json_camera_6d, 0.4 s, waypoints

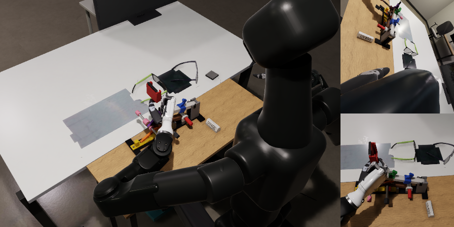R 335 -175 1323, -88 36 31, -40 -91 -8, 28, tips -31 84 170, -32 135 177, -33 99 117, -52 101 114, -69 103 109. L -61 -58 1196, -62 -66 43, 78 -50 37, 19, tips -7 90 172, -7 133 184, 6 98 122, 25 101 123, 44 103 122. Camera 1054, 0 -68 -74
{"right": {"position": [0.335, -0.175, 1.323], "rotation": [-0.251, 0.193, -0.949, -0.402, -0.912, -0.080], "gripper": 0.028, "thumb": [-0.031, 0.084, 0.170], "index": [-0.032, 0.135, 0.177], "middle": [-0.033, 0.099, 0.117], "ring": [-0.052, 0.101, 0.114], "little": [-0.069, 0.103, 0.109]}, "left": {"position": [-0.061, -0.058, 1.196], "rotation": [0.031, -0.564, -0.825, 0.783, -0.499, 0.371], "gripper": 0.019, "thumb": [-0.007, 0.090, 0.172], "index": [-0.007, 0.133, 0.184], "middle": [0.006, 0.098, 0.122], "ring": [0.025, 0.101, 0.123], "little": [0.044, 0.103, 0.122]}}

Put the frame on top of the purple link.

{"right": {"position": [0.335, -0.175, 1.323], "rotation": [-0.252, 0.193, -0.948, -0.403, -0.912, -0.079], "gripper": 0.032, "thumb": [-0.031, 0.085, 0.170], "index": [-0.032, 0.134, 0.177], "middle": [-0.033, 0.099, 0.117], "ring": [-0.052, 0.101, 0.114], "little": [-0.069, 0.103, 0.109]}, "left": {"position": [-0.046, -0.042, 1.205], "rotation": [0.041, -0.548, -0.835, 0.804, -0.478, 0.353], "gripper": 0.000, "thumb": [-0.007, 0.090, 0.172], "index": [-0.007, 0.132, 0.183], "middle": [0.006, 0.098, 0.122], "ring": [0.025, 0.101, 0.123], "little": [0.044, 0.103, 0.122]}}
